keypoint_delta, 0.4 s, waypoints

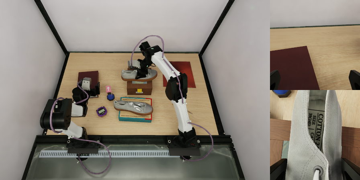R 15 815 607, -49 87 0, -10 -6 99, 69. L -285 842 545, 18 24 96, 98 -4 -17, 92. Camera 961, 1 86 50, 100 -1 0

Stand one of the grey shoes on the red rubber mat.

R537459501487497565511498485 L500500500
